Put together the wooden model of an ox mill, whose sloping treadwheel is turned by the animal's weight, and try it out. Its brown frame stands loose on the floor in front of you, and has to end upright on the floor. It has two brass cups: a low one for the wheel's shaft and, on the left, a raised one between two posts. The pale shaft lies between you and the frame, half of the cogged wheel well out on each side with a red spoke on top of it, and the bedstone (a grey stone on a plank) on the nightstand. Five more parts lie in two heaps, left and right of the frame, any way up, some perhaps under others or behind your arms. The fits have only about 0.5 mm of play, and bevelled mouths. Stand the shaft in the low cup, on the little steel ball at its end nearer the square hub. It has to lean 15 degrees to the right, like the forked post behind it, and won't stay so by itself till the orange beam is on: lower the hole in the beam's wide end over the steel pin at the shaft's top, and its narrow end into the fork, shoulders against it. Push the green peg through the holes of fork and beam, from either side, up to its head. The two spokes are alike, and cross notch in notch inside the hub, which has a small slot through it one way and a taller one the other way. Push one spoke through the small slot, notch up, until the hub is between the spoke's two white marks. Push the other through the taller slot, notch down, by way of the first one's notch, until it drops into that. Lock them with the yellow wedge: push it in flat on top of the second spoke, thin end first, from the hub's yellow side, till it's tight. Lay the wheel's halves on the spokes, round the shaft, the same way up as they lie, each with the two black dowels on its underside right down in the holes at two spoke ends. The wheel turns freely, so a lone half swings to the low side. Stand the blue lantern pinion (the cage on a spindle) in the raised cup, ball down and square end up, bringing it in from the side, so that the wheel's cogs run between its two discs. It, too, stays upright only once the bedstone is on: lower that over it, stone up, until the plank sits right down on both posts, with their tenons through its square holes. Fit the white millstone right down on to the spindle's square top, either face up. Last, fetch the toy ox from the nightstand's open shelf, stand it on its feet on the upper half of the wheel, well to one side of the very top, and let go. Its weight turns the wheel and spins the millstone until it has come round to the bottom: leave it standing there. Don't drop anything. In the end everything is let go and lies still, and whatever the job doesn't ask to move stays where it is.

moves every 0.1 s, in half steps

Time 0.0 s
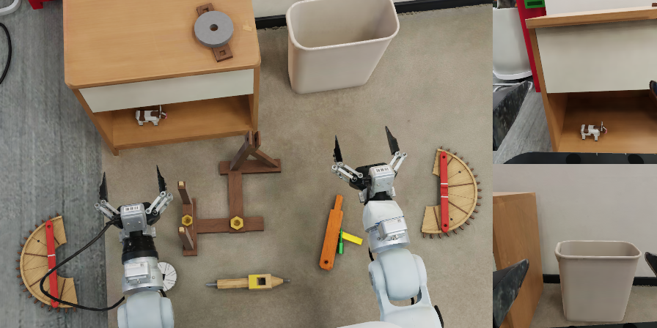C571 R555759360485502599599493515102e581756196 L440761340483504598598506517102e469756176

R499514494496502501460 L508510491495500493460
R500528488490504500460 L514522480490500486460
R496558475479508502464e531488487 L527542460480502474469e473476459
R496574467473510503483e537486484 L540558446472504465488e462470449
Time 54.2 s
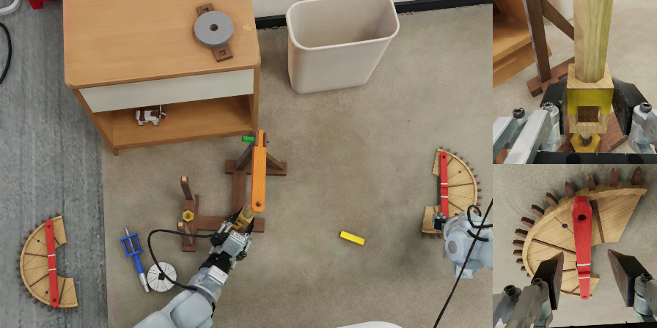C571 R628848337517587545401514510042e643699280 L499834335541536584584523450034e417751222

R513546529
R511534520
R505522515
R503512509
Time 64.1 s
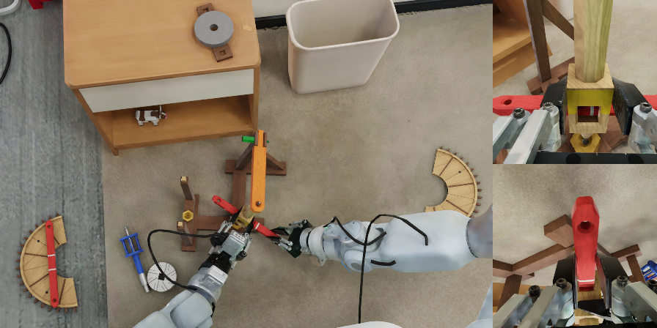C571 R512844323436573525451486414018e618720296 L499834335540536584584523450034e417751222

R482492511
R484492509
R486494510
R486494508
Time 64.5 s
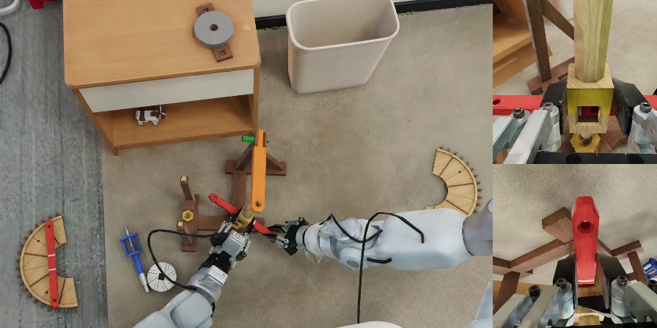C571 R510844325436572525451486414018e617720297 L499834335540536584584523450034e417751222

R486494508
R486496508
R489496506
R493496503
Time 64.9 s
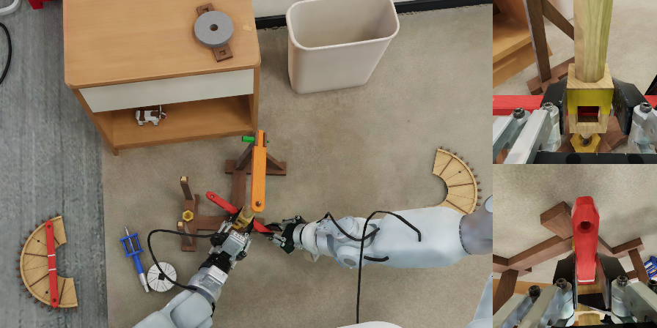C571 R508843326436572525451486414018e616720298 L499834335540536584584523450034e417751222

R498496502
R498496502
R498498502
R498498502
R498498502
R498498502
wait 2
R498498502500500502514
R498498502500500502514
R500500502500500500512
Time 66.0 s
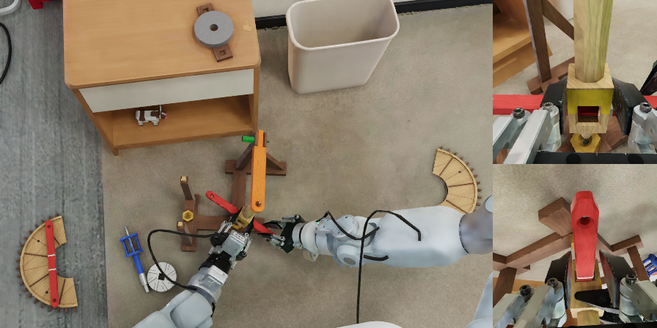C571 R507843326435572525452486414028e616720298 L499834335540536584584523450034e417751222

hold
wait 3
R505498497
R509494495
R518480491
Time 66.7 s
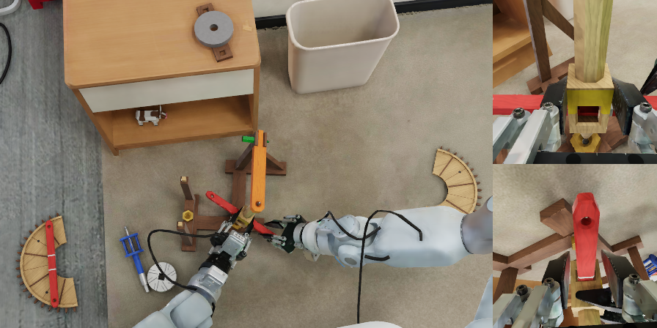C571 R509842326435572525451486414030e617719297 L499834335540536584584523450034e417751222

R526470488
R537458484498502502500
R544450481496504501500
R544454481485514505513 L500500500500500500514
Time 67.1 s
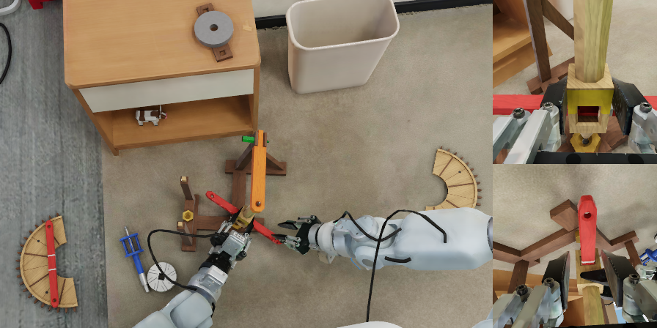C571 R517834323436572525448483416032e626713294 L499834335540536584584523450034e417751221

R539460485476524510513 L500500500500500500514
R535474496467532512509 L499498496500500500512
R530484501459540513500 L497494491
R528492505457544513500 L494488479
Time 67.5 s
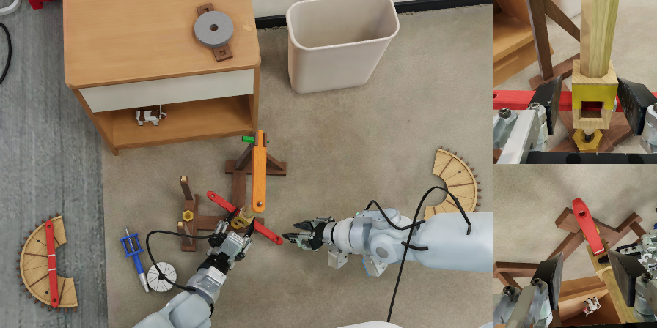C571 R524830322436573523434462436043e632709289 L498834334540536584584523450046e416750221

R528494503459546511500 L489484468
R530500503460548509500 L480480452
R530504503460548507500e520508469 L474474441
R530506503462550506500e517510471 L455474431498496498500
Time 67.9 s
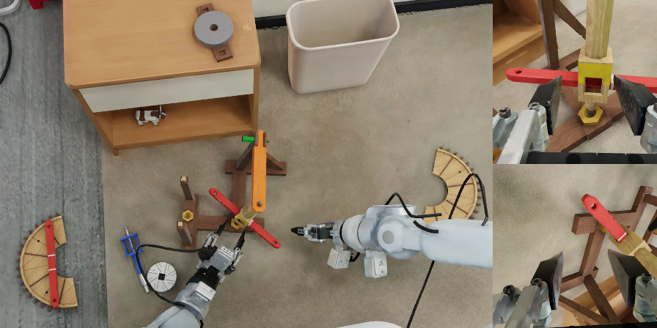C571 R531830323439576523421442483043e637709284 L491830324539536585584524451047e409744214

R530506505463552504500 L442474429498492498500
R530508501463552504500 L421480431498490500500
R528506505463550504500 L406482437498486502500
R530508503465552500500 L397484439496484501500e463444445
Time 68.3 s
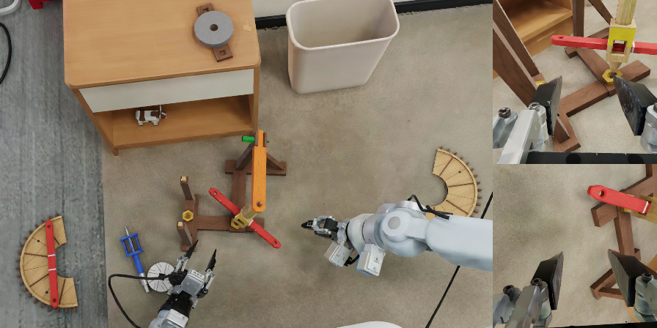C571 R537832324447582522425442531043e639710280 L472826311530538587588524459047e399734205

R531506508470554497500 L399486439496484499500e467444447
R530506501473556493500 L395486441498482502500
R528506503473556491500 L395488441498484502500
R522504500473556491500e496522487 L397490441496484499500
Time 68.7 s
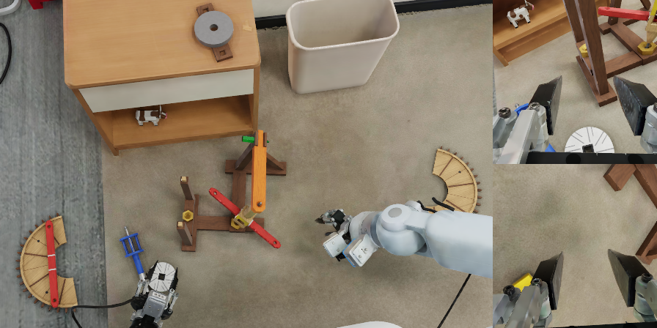C571 R544834325460589524441455567043e639711279 L452824301520539590592524469047e393723197

R522504502475556492500e494528489 L394492443498482502500
R520506502475556490500 L397504449498482500500
R522508504476558488500 L397520453498482498500
R521510506478556484500 L389538464500478498500e513508470
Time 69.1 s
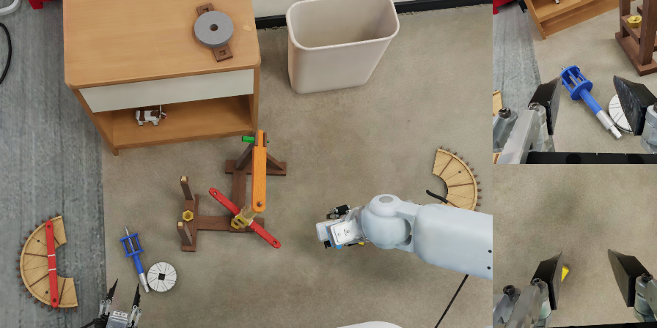C571 R549836325478596520473475593043e636717278 L430824291508540591595523481047e390715195

R535514508477554482500 L388552470503476496500e526530466
R511508504488530490500 L434534482502486498500
R529508521492532474500e382356682 L430538483500486498500
R539514511484544465500e339364677 L409548484503480494500
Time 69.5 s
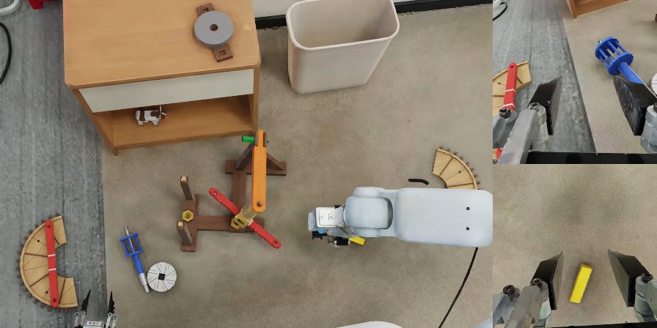C571 R548839322490599508502492600043e623705299 L410834286495539592598520497047e395721189

R565516524481552456500e324380647 L388562478505476497500e567564441
R579514538482556454500e323402617 L386562480505476497500e598580418
R568508542489546461500e356430578 L379554470503472496500
R551502544495532471500e394456546 L379546472502474498500
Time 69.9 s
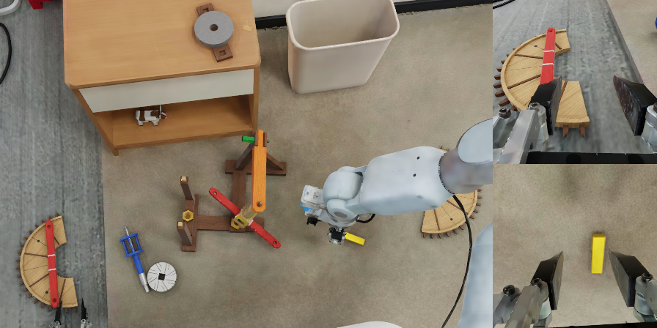C571 R555842322511599495530502595043e599692317 L392845283484537591598516510047e409733180

R527500533500510486500 L419530486504484499500e563552489
R512502510 L445520488502486498500e547540498
L470508495502492500500
Re482488507 L490500500
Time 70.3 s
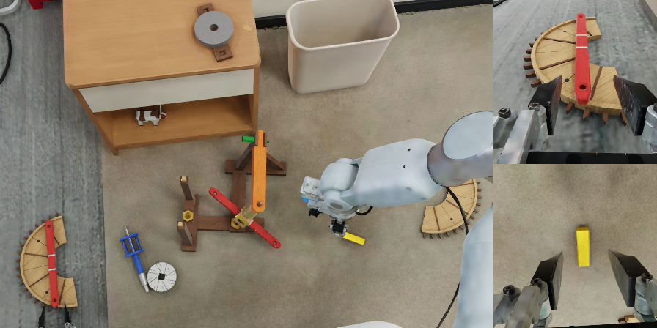C571 R558842326516599494534500594043e593690319 L380850280476536590597515520047e418741179

Re483488505
L504498503
L504498503
L504498503
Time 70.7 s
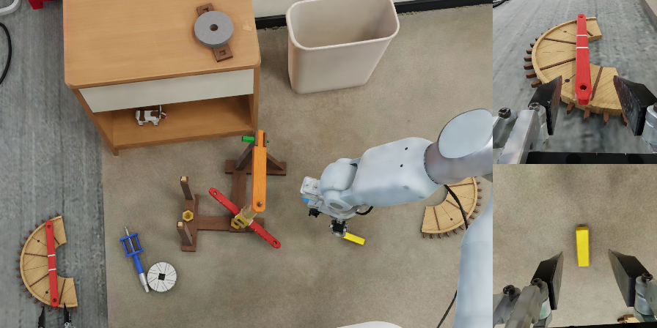C571 R559842327517598495534499594043e591689320 L380850280476536590597515520047e418741179

L504500503
hold
hold
hold
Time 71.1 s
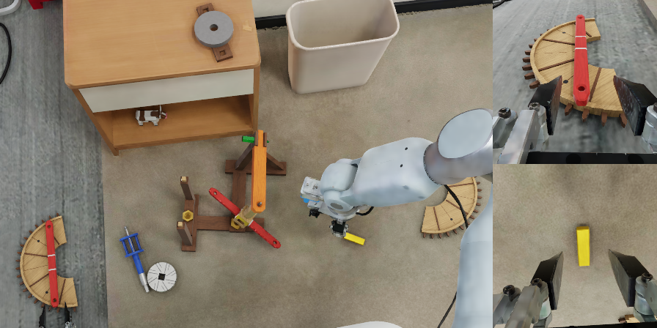C571 R559842326516598494534500594043e590689320 L381849281477536590597514520047e418742180

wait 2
L494508513
L488514524
R502520498e468500507 L480522543
R505542497e454512508 L478532555498502502500e527544556
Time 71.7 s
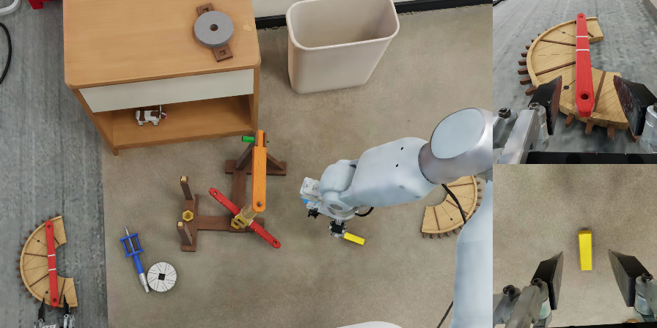C571 R558844326515599494534500594043e587689320 L379853287478536591597515518047e420746185

R510530500 L483520538e528534535
R515542497 L475510528
R511562496e468542498 L478516531
R512552490500500500500e465532500 L490510531
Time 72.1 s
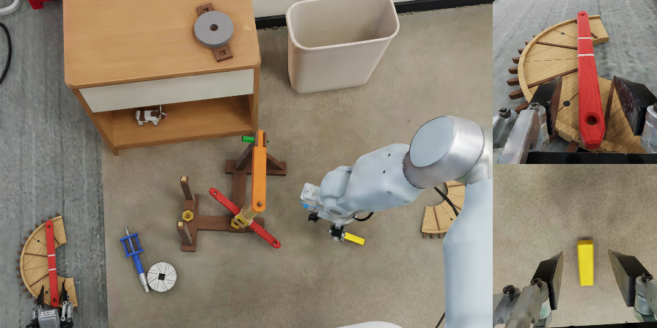C571 R559854326515599495534500594043e581695321 L376856294477536591597515518047e423751193

R513536496 L494508521
R512532500 L495510515e517516519
R507526495 L498508514e520516516
R505516495 L491502506
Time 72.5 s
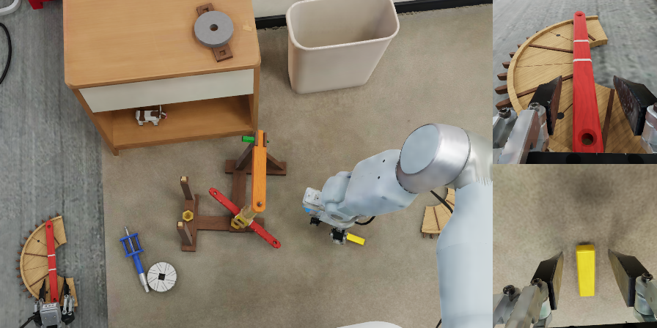C571 R561859326516599495534499594043e579699320 L375857298478536591597515518047e426754196

R502508498 L492500501
R502504498
R500502498500500500460 L500502500500498500460
R501502496500500500460 L500502500500498500460
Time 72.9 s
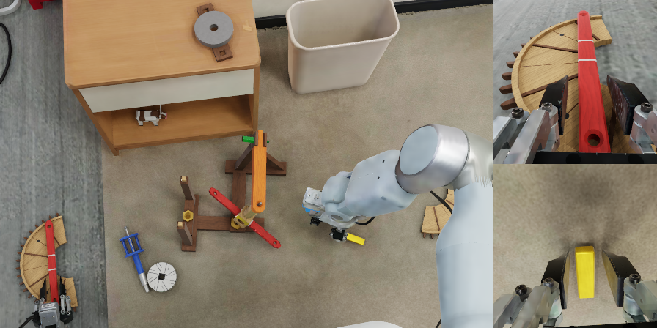C571 R561859326516599495534499594024e579699320 L375858298477536590597515518026e426754197

R501502496500500500469e492498501 L500500500500500498466
R501502496500500500483e492498501 L498500500500500500483
R500502498500498500483 L496500499500500500483
R501502496500498500483 L498500500500500500483
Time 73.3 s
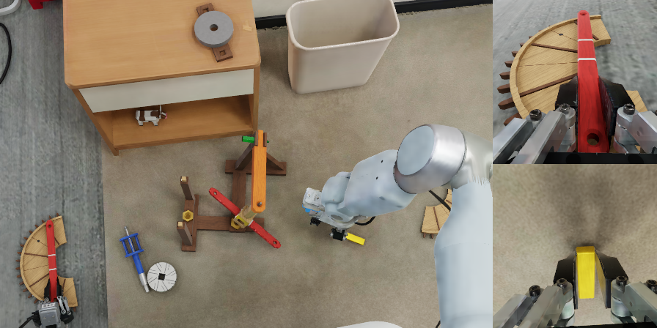C571 R561859326516599495534499594017e578699320 L375858298477536591597515518018e426754196

R501492496 L498490500
R501484496 L500482500
R500454498 L502452500
R504428501 L504428503
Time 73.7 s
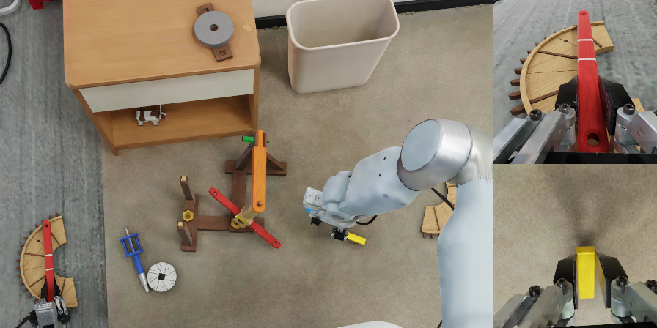C571 R561854325516599495534499594017e579694321 L374852297476537590597515519018e424751190

R502426502 L505422505e495466428
R500436500 L509430506e504474442
R501464496e497462504 L506458503
R500486498e491482503 L504482503
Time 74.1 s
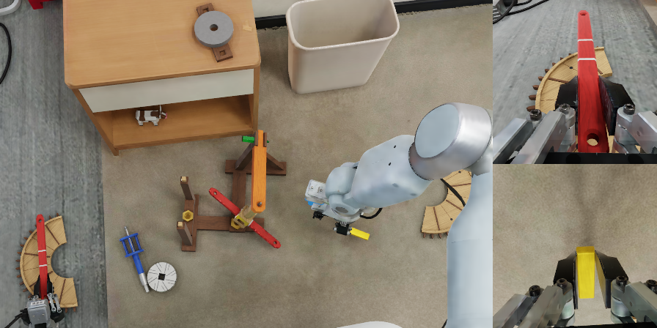C571 R561844326516599496534499594017e581684322 L375841298477536590597515519018e423746180

R503498496
hold
hold
hold
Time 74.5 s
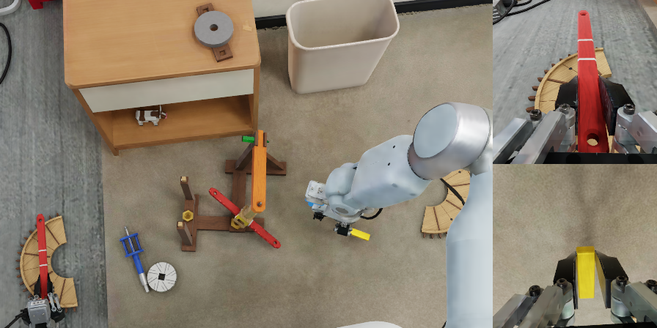C571 R561844325516599495534499594017e580684322 L375841298477536590597515518018e423746180

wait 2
L514490499502502500490
L529480499502504502490
L560460496501510506490
L582442496503514507490
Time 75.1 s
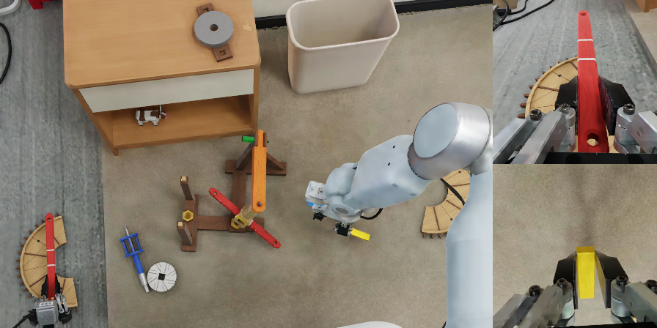C571 R561844325516599495534499594017e580684322 L383836297480535592597518514018e424742174

L602428496505518507490e520466434
L613420494506518509490e524464433
L611414493506516509490
L615418494505518507490
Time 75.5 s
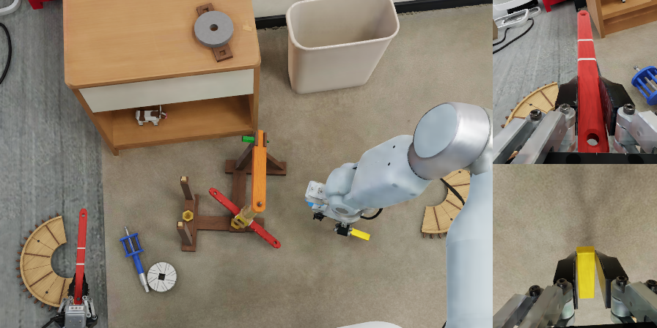C571 R561844325516599495534499594017e580684322 L405821295490531594597525502018e427734161

L615418494505520507490
L615418494505522509490
L616422496503526509490e505458462
L620424499501530506490e497458471
